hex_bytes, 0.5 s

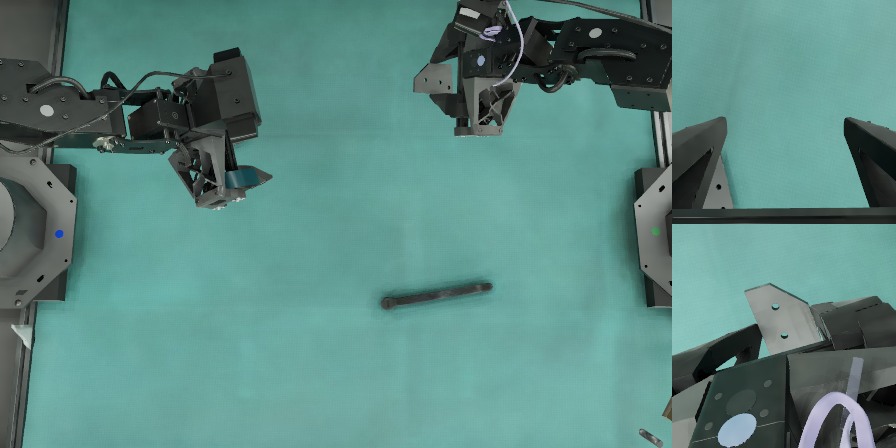R 113 694 325, -49 83 27, 1 -31 95, 37. L -108 687 231, 56 82 13, 22 0 -97, 65. Camera 805, -2 98 20, 100 2 0

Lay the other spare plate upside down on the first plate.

9F959468E7A7C628EAFFF98AA1E759706BCB90C000
